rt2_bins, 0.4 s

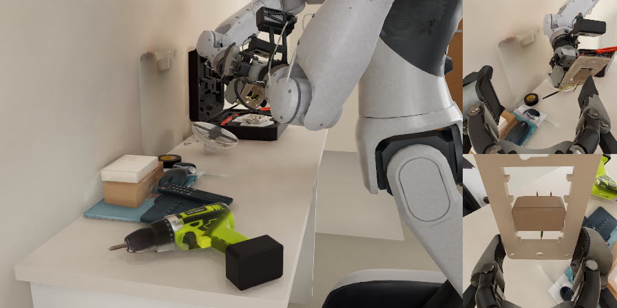R 311 103 192, -55 69 -47, 62 71 32, 80. L 282 261 303, 55 -81 21, -79 -59 -18, 91. Camera 80 1227 388, 24 -93 -28, -97 -24 -1

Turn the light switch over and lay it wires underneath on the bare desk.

0 129 137 109 96 88 154 172 127 127 128 128 128 128 61
